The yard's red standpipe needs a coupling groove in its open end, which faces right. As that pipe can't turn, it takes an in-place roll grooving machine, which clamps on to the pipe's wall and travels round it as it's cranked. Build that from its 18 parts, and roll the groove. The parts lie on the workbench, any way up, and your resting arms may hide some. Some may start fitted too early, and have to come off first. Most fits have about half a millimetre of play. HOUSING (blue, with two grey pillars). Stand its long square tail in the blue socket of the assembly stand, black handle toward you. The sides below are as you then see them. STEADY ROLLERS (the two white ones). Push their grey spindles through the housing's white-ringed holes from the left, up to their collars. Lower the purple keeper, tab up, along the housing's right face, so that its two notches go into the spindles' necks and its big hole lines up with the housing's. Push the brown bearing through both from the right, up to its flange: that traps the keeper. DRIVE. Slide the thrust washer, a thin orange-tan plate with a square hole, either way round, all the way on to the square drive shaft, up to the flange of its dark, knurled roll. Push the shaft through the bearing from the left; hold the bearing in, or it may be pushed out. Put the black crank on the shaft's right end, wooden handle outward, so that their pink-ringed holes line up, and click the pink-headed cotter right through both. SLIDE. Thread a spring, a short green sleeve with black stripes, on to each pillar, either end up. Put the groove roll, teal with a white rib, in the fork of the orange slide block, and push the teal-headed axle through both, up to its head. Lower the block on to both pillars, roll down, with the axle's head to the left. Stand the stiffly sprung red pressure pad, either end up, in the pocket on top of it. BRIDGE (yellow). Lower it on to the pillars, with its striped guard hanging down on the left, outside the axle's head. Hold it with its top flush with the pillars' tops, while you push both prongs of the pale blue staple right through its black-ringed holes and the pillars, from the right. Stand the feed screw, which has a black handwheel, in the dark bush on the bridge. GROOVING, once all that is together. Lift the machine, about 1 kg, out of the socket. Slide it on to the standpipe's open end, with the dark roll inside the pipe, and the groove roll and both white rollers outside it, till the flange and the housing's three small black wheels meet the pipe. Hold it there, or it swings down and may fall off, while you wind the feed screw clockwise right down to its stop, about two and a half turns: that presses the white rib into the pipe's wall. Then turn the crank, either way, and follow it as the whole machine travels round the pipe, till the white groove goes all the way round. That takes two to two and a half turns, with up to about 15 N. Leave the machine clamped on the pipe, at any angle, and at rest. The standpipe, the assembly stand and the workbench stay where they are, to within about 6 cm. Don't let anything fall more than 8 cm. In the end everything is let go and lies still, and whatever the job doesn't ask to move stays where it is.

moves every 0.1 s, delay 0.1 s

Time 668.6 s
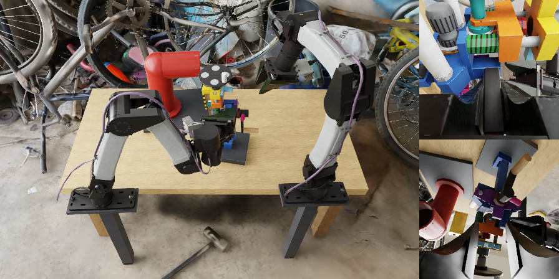C548 R543680464477597510522515404038 L521690449517496598492400498018

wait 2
R494496510507499505500
R489493521513499510500
R486488528523498517500
R485481531530497523500
R487476529536496526500
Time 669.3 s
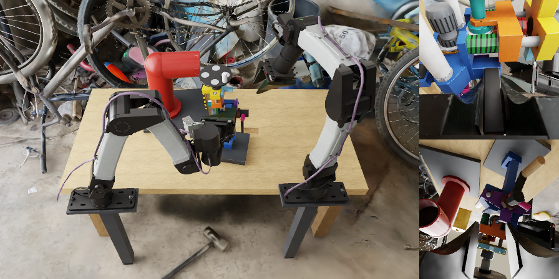C548 R541683468468593520520527406038 L521690449518496598492400498018

R486472530539495527500
R488473531539493525500
R489472532539492523500
R492471533539491521500 L500501499
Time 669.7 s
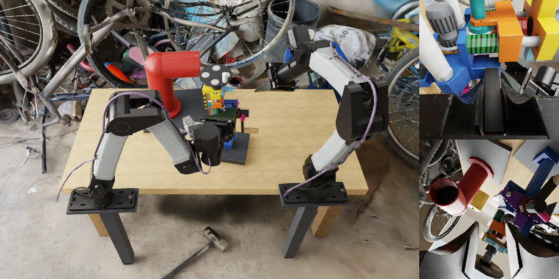C548 R541683473450575543512555418038 L521690449518496598492400498018

R493469531540491519500 L500502500499500500490
R495466530541490516500 L500500500499500502490
R497464528542490514500 L500497499499500504490
R499461528543489512500 L499485500499499505490
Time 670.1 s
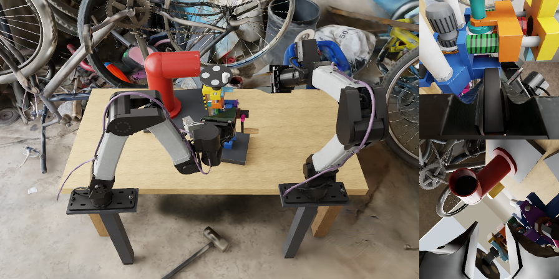C548 R541684480438553557506576435038 L521690449518497598493400498018

R500462528542489510500 L498472501499498504490
R501465528541489508500 L493455508500495501490
R501469527540489506500 L489437514501491497490
R502472526540489504500 L488429522502489497490
